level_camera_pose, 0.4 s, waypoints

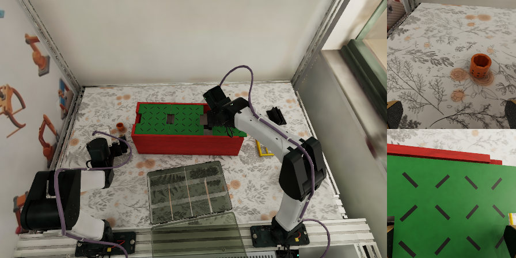R 141 722 520, 19 81 56, 98 -21 -3, 92. L -347 814 472, -23 43 87, 97 1 25, 93. Camera 879, 1 84 54, 100 -1 0
R535681380519581556598479497092 L413703368477543587597501525093

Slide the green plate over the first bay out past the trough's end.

R539679379519580557597478498093 L413703368477543587597502525093
